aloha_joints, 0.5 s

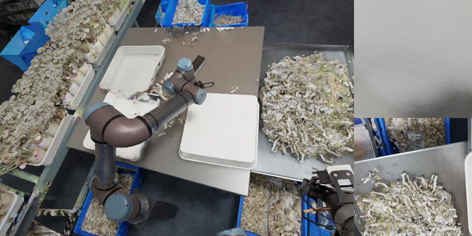R joints 46 -127 109 -96 -70 -40, 378 -357 441, 51 -1 -86, -2 100 -2, 88. L joints 78 -51 77 -116 -90 -71, 730 282 60, 0 0 -100, -86 51 0, 87. Camera 196 -136 1058, 31 40 -86, 44 -86 -24
[1.358, -0.888, 1.352, -2.030, -1.579, -1.238, 1.00, 0.800, -2.215, 1.909, -1.667, -1.218, -0.707, 1.00]

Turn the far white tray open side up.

[1.256, -0.960, 1.476, -2.085, -1.580, -1.339, 1.00, 0.800, -2.215, 1.909, -1.667, -1.218, -0.707, 1.00]
